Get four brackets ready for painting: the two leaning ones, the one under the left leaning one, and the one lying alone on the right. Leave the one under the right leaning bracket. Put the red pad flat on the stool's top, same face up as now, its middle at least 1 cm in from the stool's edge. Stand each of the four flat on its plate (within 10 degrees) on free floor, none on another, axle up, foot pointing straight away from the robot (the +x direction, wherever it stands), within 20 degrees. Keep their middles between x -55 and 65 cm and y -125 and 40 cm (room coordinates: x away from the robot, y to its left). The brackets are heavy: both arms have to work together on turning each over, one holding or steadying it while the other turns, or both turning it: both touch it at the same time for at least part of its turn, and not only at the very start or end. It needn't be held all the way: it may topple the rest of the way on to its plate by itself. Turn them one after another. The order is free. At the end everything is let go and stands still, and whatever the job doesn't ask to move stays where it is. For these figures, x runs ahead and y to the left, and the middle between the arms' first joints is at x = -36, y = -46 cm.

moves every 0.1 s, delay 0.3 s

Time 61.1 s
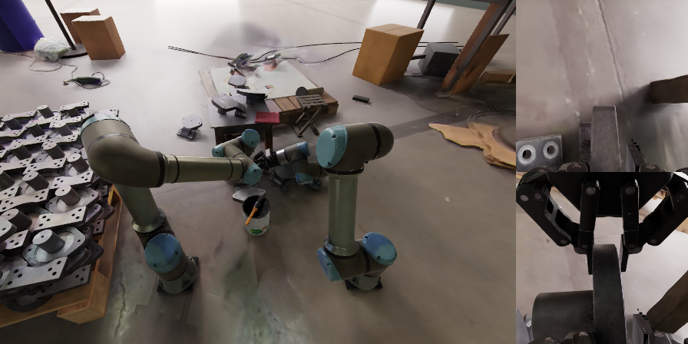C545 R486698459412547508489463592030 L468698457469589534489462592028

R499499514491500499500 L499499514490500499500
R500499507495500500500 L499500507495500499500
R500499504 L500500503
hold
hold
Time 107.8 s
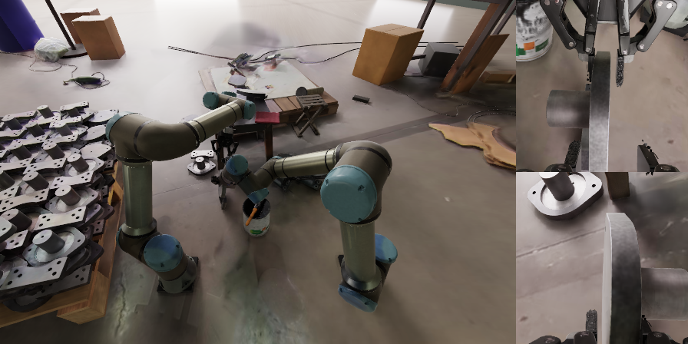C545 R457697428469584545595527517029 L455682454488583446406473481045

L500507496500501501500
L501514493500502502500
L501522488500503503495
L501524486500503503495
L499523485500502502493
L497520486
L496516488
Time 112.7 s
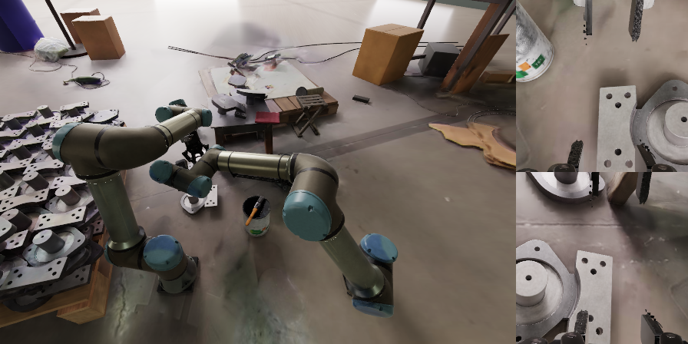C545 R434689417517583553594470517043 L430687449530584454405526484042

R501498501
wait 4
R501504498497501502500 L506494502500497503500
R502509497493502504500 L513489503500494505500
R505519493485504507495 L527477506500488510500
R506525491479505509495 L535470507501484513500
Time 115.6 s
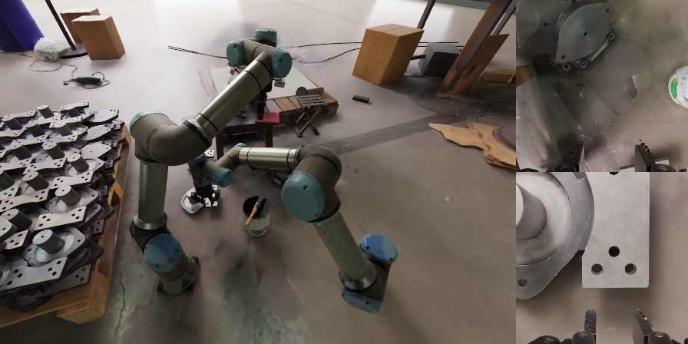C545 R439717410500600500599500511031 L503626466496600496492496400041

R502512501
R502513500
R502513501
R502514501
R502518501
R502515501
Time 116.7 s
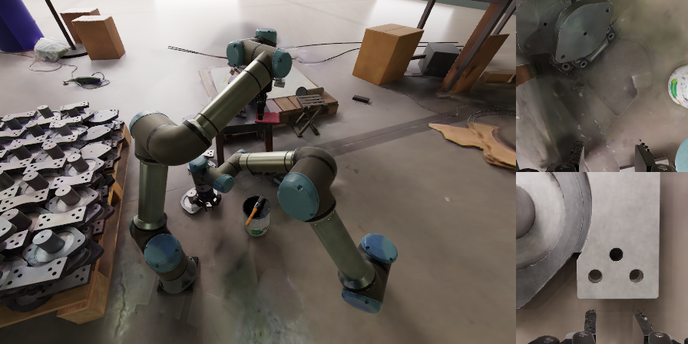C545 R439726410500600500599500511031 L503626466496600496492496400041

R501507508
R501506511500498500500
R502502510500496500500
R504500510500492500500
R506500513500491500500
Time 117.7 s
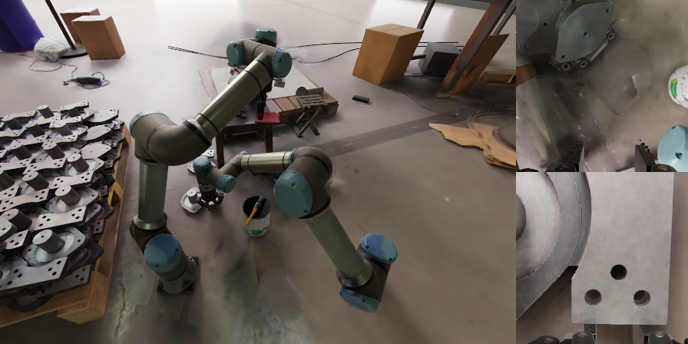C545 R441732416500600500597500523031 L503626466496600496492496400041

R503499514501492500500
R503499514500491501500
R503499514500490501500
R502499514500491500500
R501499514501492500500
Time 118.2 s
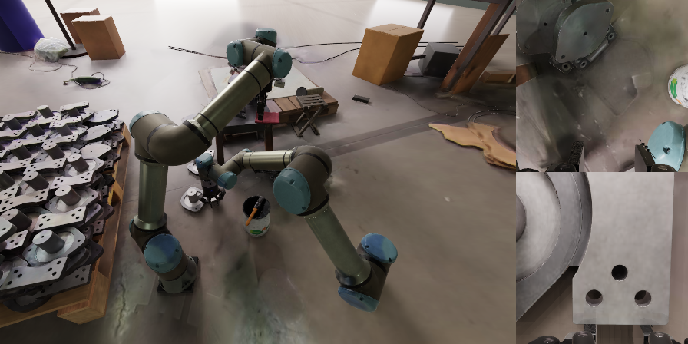C545 R443732422500600500592500538031 L503626466496600496492496400041

R501500515501491500500
R502500514500492500500
R501499514500491500500
R501499515500490500500
R500499514501491501500
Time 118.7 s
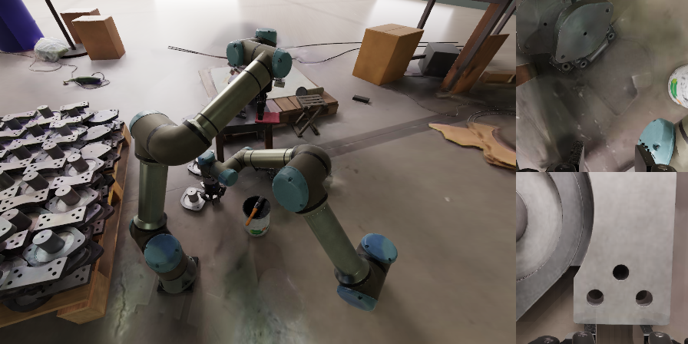C545 R443732427500600500586500552031 L503626466496600496492496400041

R499499514501492500500
R499499514500491500500
R499499513500492500500
R499500513500491500500
R498500514500490500500
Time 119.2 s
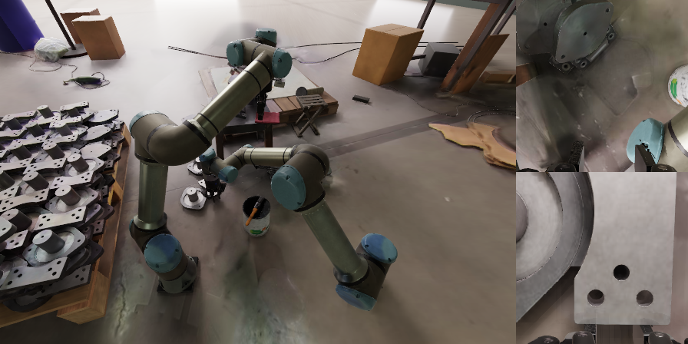C545 R443732432500600500578500563031 L503626466496600496492496400041

R498500514500491500500
R498499513500492501500
R497499514501491501500
R497499513501492500500
R496499513501491500500
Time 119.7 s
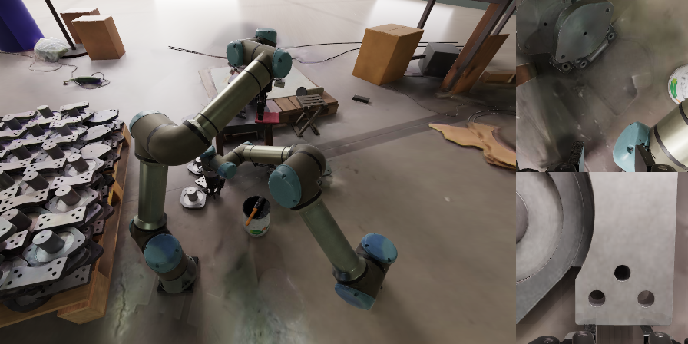C545 R442732437500600499568501573031 L503626466496600496492496400041

R496499513500490500500
R496499512500491501500
R496499511500492500500
R495500512500490500500
R495500512500491500500
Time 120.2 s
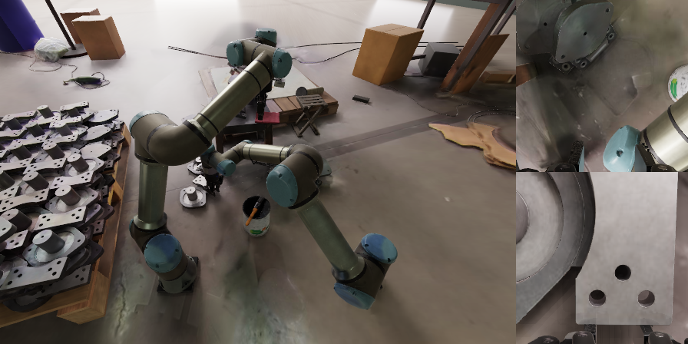C545 R441732443500600500557500582031 L503626466496600496492496400041

R495500511500491500500
R494499512500491500500
R494499511500492500500
R494499511500491501500
R493500511500490500500
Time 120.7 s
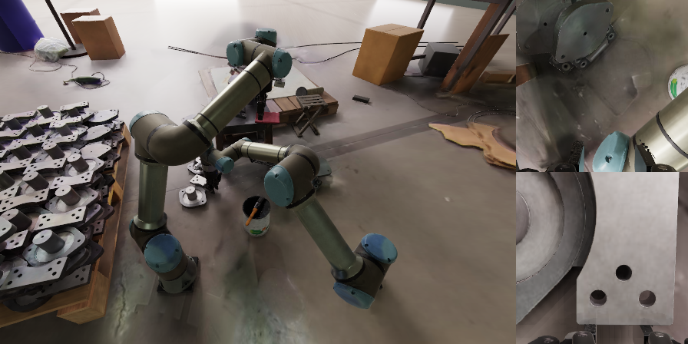C545 R439732447500600499547501588031 L503626466496600496492496400041

R493500510500491501500
R493500509500492500500
R494500508500492500500
R492499510500491500500
R493499508500492500500
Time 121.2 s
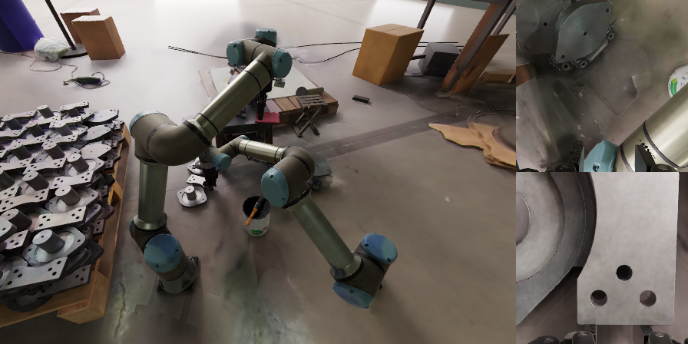C545 R436732452500600499532501595031 L503626466496600496492496400041

R493499507500493501500
R493500507500493501500
R494500506500494500500
R494500505500494500500
R495500504500495500500
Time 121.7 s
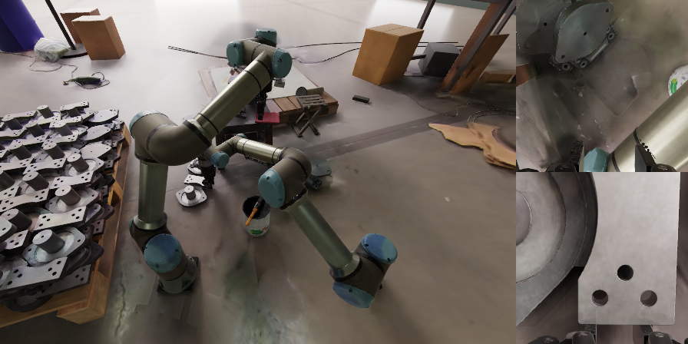C545 R433732455500600499521501598031 L503626466496600496492496400041

R495500504500495501500
R495500503500495500500
R495500503500496500500
R496500503500496500500
R496500502
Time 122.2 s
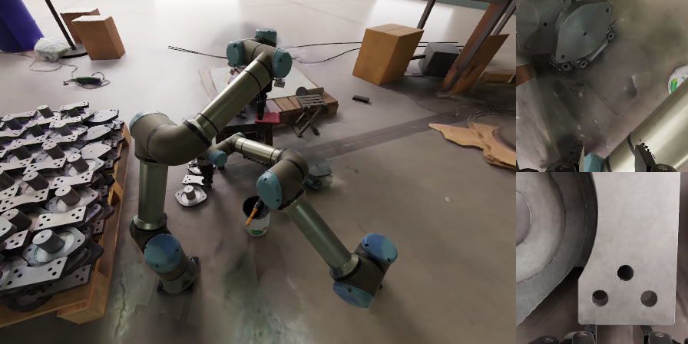C545 R431732458500600499512501599031 L503626466496600496492496400041

R497500501500497500500
R497500501
R497500501500497500500
R496500501
R496500501500497501500
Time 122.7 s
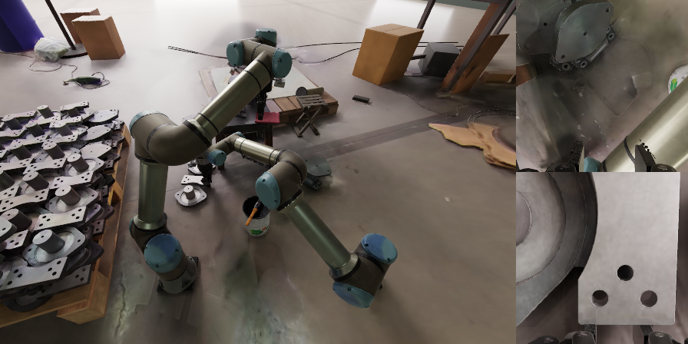C545 R429732459500600499507501600031 L503626466496600496492496400041

R497500501
R499500500
hold
R502500499
R503498500
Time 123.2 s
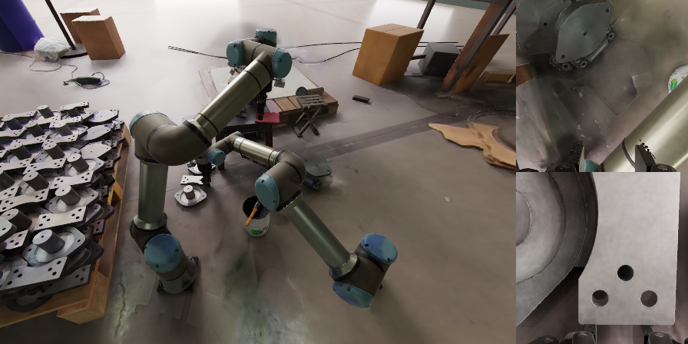C545 R428732460500600499504501600031 L503626466496600496492496400041

R504498500
R503498501
R504499501
R503498501
R502498501
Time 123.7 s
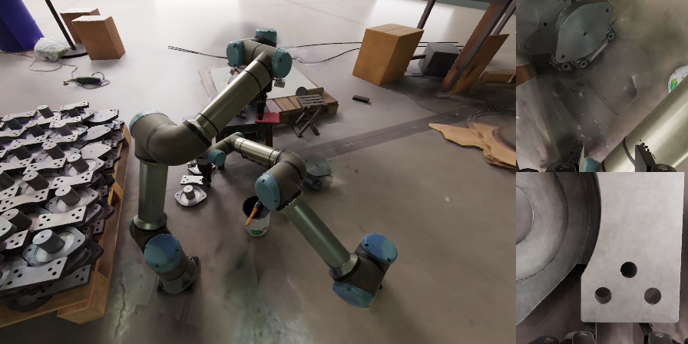C545 R429732459500600499503501600031 L503626466496600496492496400041

R501498501
hold
hold
hold
hold
hold
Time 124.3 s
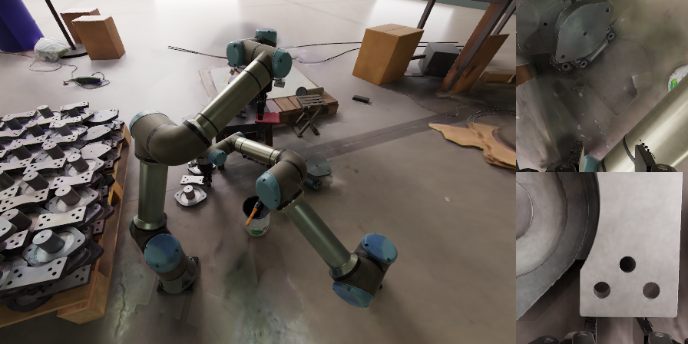C545 R430732460500600499503501600031 L503626466496600496492496400041

R500491500 L496499501500496500500
R501482500 L492497501500492500500
R507466498 L485494502501484501500
R512456496501502501500 L481493501501479501500
R532455487501507505500 L477493503501473502500
R548461479500511508500 L475494503500470502500
R562466474500513511500 L478497503501467502500
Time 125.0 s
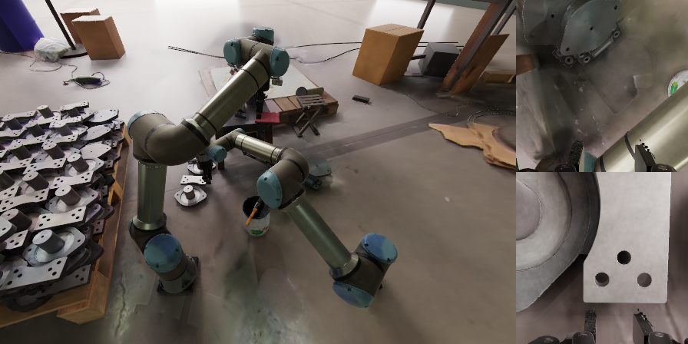C545 R431724459499600499503501600031 L500625466496600496505496400041

R560466475500513511500 L480500503501466502500
R561467474499514511505 L486505503502466502500
R560467474498514510505 L488508504501467503500
R562468476498514510506 L493513503501467503500
R563469478498514511500 L495515503501467503500
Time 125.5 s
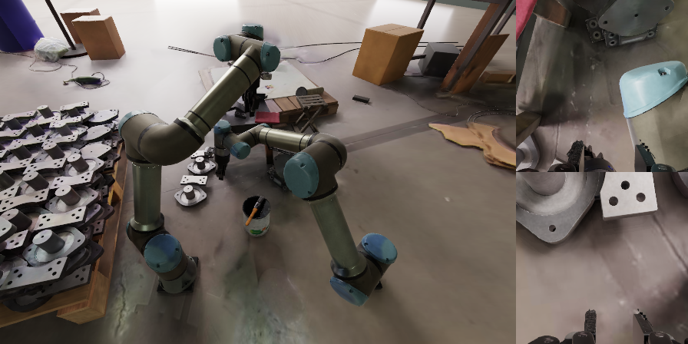C545 R454707450486599501520502598031 L490623468495600495552499414041

R566471484498514512500 L501521503501467502500
R567473488497514512500 L503522503502467502500
R569477496496514512500 L508527503502467503500
R570479501495515512500 L510530502502467503500
R571484509495514512505 L516535502502467503500
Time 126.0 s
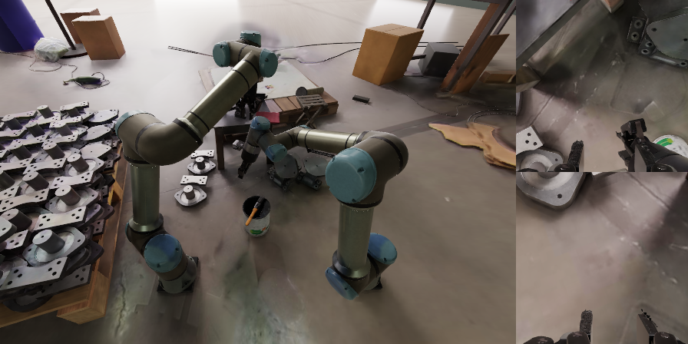C545 R483692440469595503540511591037 L487630469493600494588503452041

R571487514495514512505 L519539502502467503500
R569492521494513512506 L524543502502467503500
R569495525493513513500 L527547503502467503500
R568498529493513512500 L531552503502467503500
R567499530493512512500 L534554502502468503500
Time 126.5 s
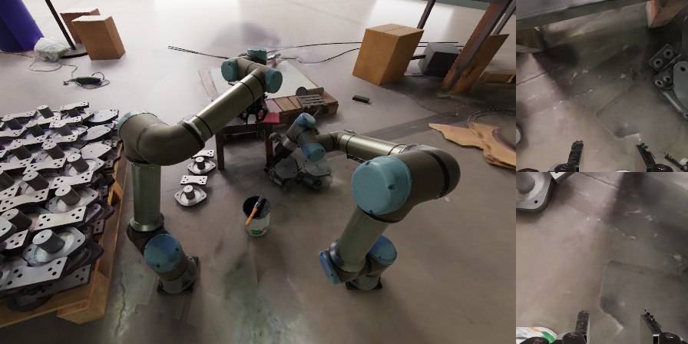C545 R515684443452588504556526579041 L493644470492599494600508503041

R566499532493512512500 L534552501501471503500
R566499532492511512500 L532548501501474503500
R553507531493510511500 L525537501501481502500
R539516528493509509500 L519528500501486502500
R512521518496505506500 L509514500500494501500
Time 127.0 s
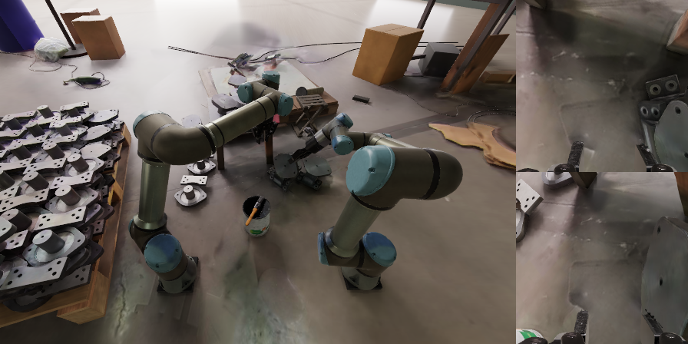C545 R546683456437578506563546563043 L507667472491599493586511550041

R496519510498502503500 L504507499
R489512502
R495507500
hold
hold
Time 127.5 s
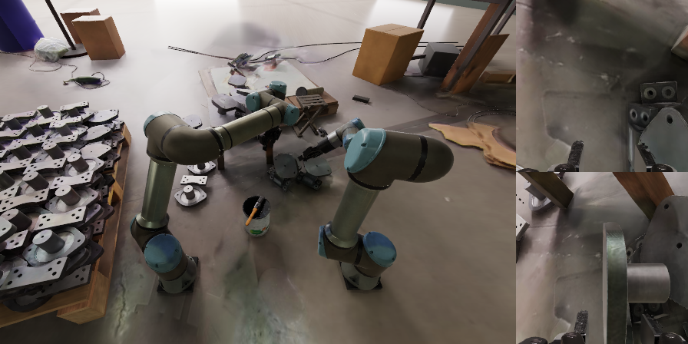C545 R556689465430571507563556553043 L513675472490599492576513563041

hold
R495508501499500500500
R490515501498500501500
R484520501
R482519501
R482517501500500500495
R484516501500500500495
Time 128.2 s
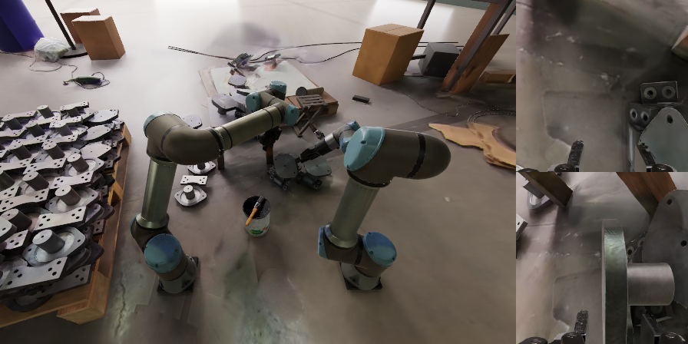C545 R554692466430571507563557553043 L513675472490599492576513563041

R491510501500500500495
R496505500
hold
hold
hold
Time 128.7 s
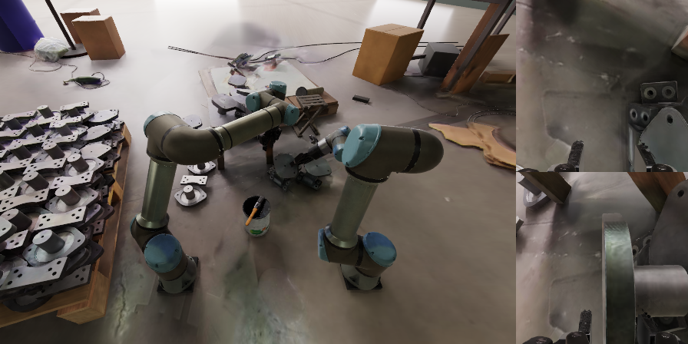C545 R547699466429571506562558553038 L513675472490599492576513563041

hold
R499499500500500500491 L508502502499500501500
R498498499500500500491 L515504503498499503500
R496497498501500499492 L528508506496499505500
R496497497502500498500 L533510507495499506500
R494496495503500497500 L532509508495500505500
R494496495503500496500 L525507505496499504500
R491495493505500494500 L513503503498500503500
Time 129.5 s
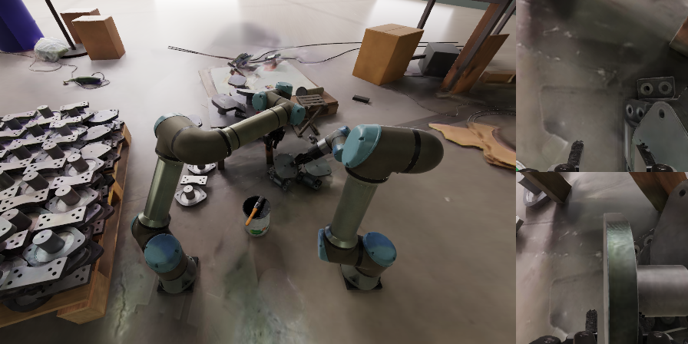C545 R547699466430571506563557553029 L519678473486598488575518563041

R489495491507500492500 L505501501
R486494488509499490500
R485494487509499489500
R485495487509500489500
R484496487509500489500
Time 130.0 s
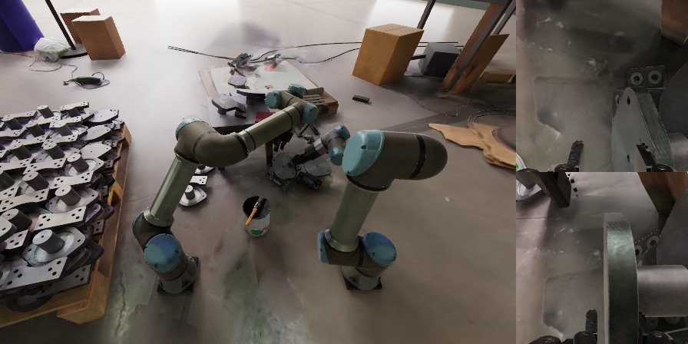C545 R544698463435576511567549556029 L527680475481597484574525562041

R487498490508500491500
R490498492506500493500
R496499496503500497500
R498499497
hold
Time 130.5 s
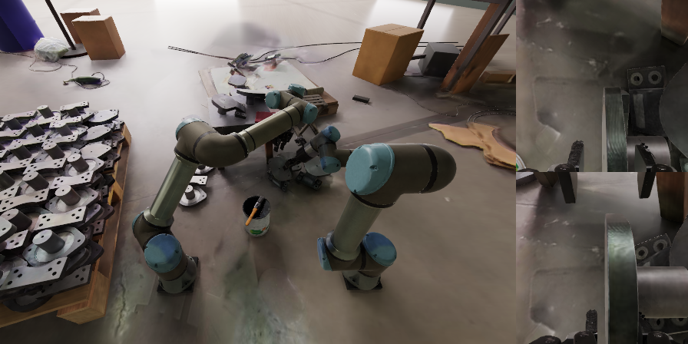C545 R537696457450583523573528562029 L527680475481597484574525562041

hold
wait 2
L499508499501499499500
L497516498
L495526497501498498500
L494530497
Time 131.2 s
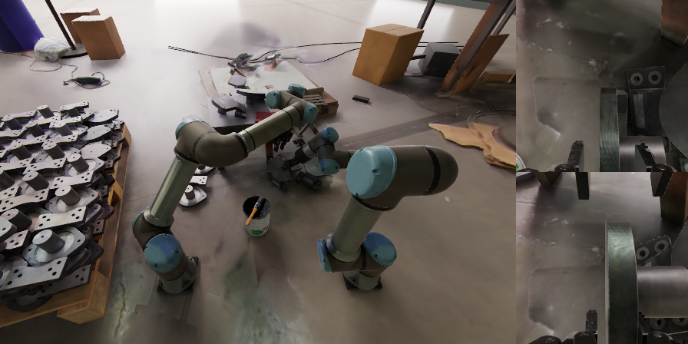C545 R536696456451584524574525563029 L527680475481597484574525562041

L494530496
L495526496501500500500
L496522497501500500495
L497520497501500500495
L499512498500500500495
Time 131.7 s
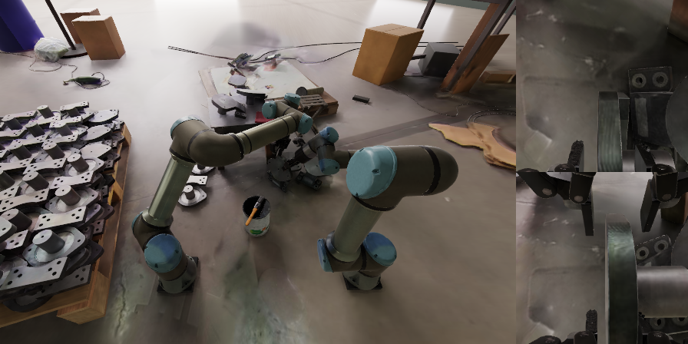C545 R536696456451584524574525563029 L525692473483597485573523564041

L500505499
hold
hold
hold
hold
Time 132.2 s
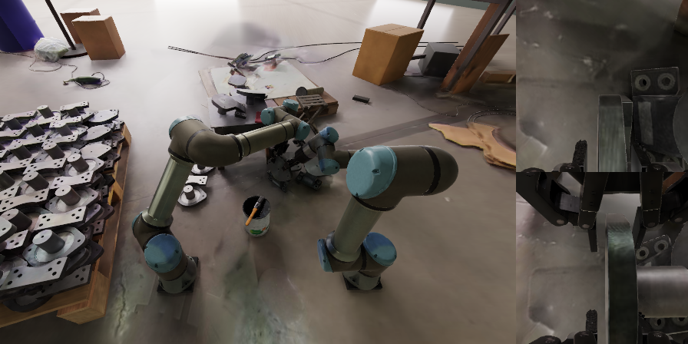C545 R536696456451584524574525563029 L524697473483598486574522564036

R498500499 L501501500500500500491
R497499498 L501501500500500500491
R493499494502500498500 L499501499501500498491
R490498492504500496500 L497501497503500496500
R486500489506500493500 L492501493506500493500
R484501488507500492500 L489501491508500490500
R482502486509500490500 L485501488510500488500
R481504485510500488500 L484502486510500487500
